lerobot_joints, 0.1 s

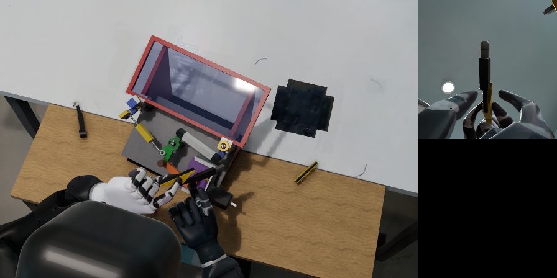R joints -7 -8 36 -20 107 4 -7, 352 -2 229, 41 19 89, 61 67 -42, 25, tips 1 90 168, 1 137 181, -12 97 120, -32 101 120, -51 103 119. L joints -22 31 -30 -23 101 -2 44, 340 32 266, 78 -62 9, -50 -54 68, 10, tips -13 113 154, -13 152 159, 5 116 106, 20 117 104, 41 119 105. Camera -16 -147 1315, 39 13 -91, 31 -95 0
{"right_j1.pos": -6.7, "right_j2.pos": -7.9, "right_j3.pos": 35.7, "right_j4.pos": -20.2, "right_j5.pos": 106.7, "right_j6.pos": 4.3, "right_j7.pos": -6.6, "right_grip.pos": 28, "right_thumb_x.pos": 1.5, "right_thumb_y.pos": 90.4, "right_thumb_z.pos": 167.8, "right_index_x.pos": 1.2, "right_index_y.pos": 137.0, "right_index_z.pos": 181.2, "right_middle_x.pos": -12.0, "right_middle_y.pos": 96.7, "right_middle_z.pos": 120.1, "right_ring_x.pos": -32.1, "right_ring_y.pos": 100.7, "right_ring_z.pos": 119.6, "right_little_x.pos": -50.7, "right_little_y.pos": 103.5, "right_little_z.pos": 118.7, "left_j1.pos": -22.0, "left_j2.pos": 31.2, "left_j3.pos": -29.8, "left_j4.pos": -22.9, "left_j5.pos": 100.6, "left_j6.pos": -1.6, "left_j7.pos": 43.6, "left_grip.pos": 11, "left_thumb_x.pos": -12.8, "left_thumb_y.pos": 112.9, "left_thumb_z.pos": 154.3, "left_index_x.pos": -13.0, "left_index_y.pos": 151.6, "left_index_z.pos": 159.4, "left_middle_x.pos": 4.7, "left_middle_y.pos": 115.9, "left_middle_z.pos": 106.3, "left_ring_x.pos": 20.1, "left_ring_y.pos": 116.5, "left_ring_z.pos": 103.6, "left_little_x.pos": 41.1, "left_little_y.pos": 119.4, "left_little_z.pos": 104.5}

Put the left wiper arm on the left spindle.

{"right_j1.pos": -6.5, "right_j2.pos": -7.5, "right_j3.pos": 35.6, "right_j4.pos": -20.3, "right_j5.pos": 106.3, "right_j6.pos": 3.7, "right_j7.pos": -6.8, "right_grip.pos": 34, "right_thumb_x.pos": 1.4, "right_thumb_y.pos": 90.9, "right_thumb_z.pos": 167.6, "right_index_x.pos": 1.2, "right_index_y.pos": 136.9, "right_index_z.pos": 181.2, "right_middle_x.pos": -12.0, "right_middle_y.pos": 96.7, "right_middle_z.pos": 120.1, "right_ring_x.pos": -32.1, "right_ring_y.pos": 100.7, "right_ring_z.pos": 119.6, "right_little_x.pos": -50.7, "right_little_y.pos": 103.5, "right_little_z.pos": 118.7, "left_j1.pos": -22.6, "left_j2.pos": 31.7, "left_j3.pos": -29.9, "left_j4.pos": -21.4, "left_j5.pos": 108.5, "left_j6.pos": 1.2, "left_j7.pos": 47.8, "left_grip.pos": 0, "left_thumb_x.pos": -12.8, "left_thumb_y.pos": 112.7, "left_thumb_z.pos": 154.4, "left_index_x.pos": -13.0, "left_index_y.pos": 151.7, "left_index_z.pos": 159.5, "left_middle_x.pos": 4.7, "left_middle_y.pos": 115.9, "left_middle_z.pos": 106.3, "left_ring_x.pos": 20.1, "left_ring_y.pos": 116.5, "left_ring_z.pos": 103.6, "left_little_x.pos": 41.1, "left_little_y.pos": 119.4, "left_little_z.pos": 104.5}
